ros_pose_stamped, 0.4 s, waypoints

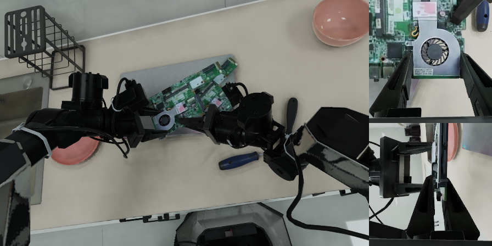R 369 32 136, 41 90 -17, -8 -15 -99, 5. L 382 92 139, 10 -71 -70, -96 -25 12, 50. Camera 143 -42 720, 36 12 -93, -15 -97 -18
right_pose: {position: {x: 0.3688, y: 0.0321, z: 0.1363}, orientation: {x: -0.746, y: 0.167, z: -0.134, w: 0.630}}
right_gripper: {position: 0.0047}
left_pose: {position: {x: 0.3816, y: 0.0919, z: 0.1386}, orientation: {x: 0.742, y: -0.545, z: 0.271, w: 0.281}}
left_gripper: {position: 0.0504}

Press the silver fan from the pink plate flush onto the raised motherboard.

right_pose: {position: {x: 0.3680, y: 0.0317, z: 0.1364}, orientation: {x: -0.748, y: 0.171, z: -0.133, w: 0.627}}
right_gripper: {position: 0.0000}
left_pose: {position: {x: 0.3817, y: 0.0919, z: 0.1310}, orientation: {x: 0.743, y: -0.543, z: 0.267, w: 0.286}}
left_gripper: {position: 0.0095}
